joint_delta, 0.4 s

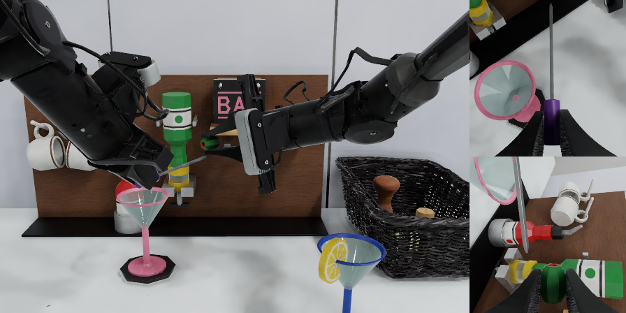R joints 23 128 -89 -74 -40 -30, 489 48 181, 43 86 -27, 23 19 95, 20. L joints -23 89 -51 -27 16 42, 365 127 172, 56 -37 -74, -61 -79 -6, 11. Camera -185 29 355, 96 -2 -28, -2 -100 0

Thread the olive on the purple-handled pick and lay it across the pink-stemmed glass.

R455532496457364430498 L497499498505503493489
